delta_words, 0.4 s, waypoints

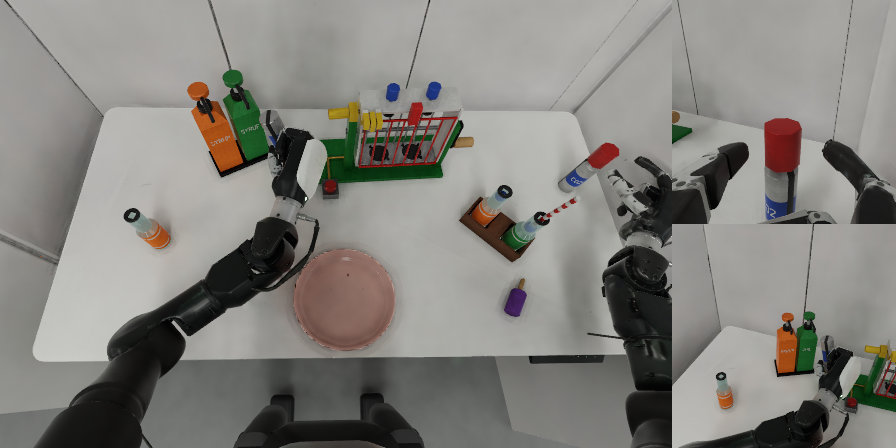R 581 571 377, -38 7 92, 92 -3 39, 54, tips 3 111 186, 5 188 179, 0 118 110, -25 125 117, -49 124 113. L -97 582 428, -63 23 74, 73 -14 66, 15, tips 3 134 186, 4 166 183, 10 119 114, 34 124 118, 58 125 113. Camera 717, 3 92 40, 100 -3 0

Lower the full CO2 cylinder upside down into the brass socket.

R right 0 tipaway 0 open 7t500501500i500499500 L away 11 tipaway 2 ccw 3 tipleft 10 close 15i500500500
